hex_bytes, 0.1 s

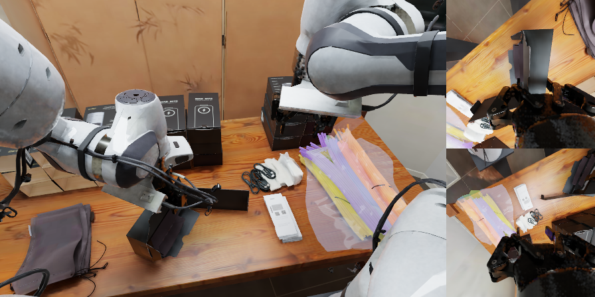R 176 441 499, 1 100 9, -98 0 18, 70. L -155 635 427, -1 100 0, -93 -1 37, 67. Camera 720, 0 70 71, 100 0 0

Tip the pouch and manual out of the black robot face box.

800800800800800800328800800800800800800B26
